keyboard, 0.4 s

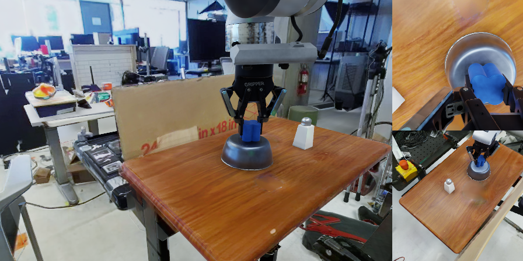R 118 172 485, 1 100 -1, -100 1 -5, 38. Camera 245, 0 34 94, 100 0 0

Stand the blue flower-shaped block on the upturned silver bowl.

> x38
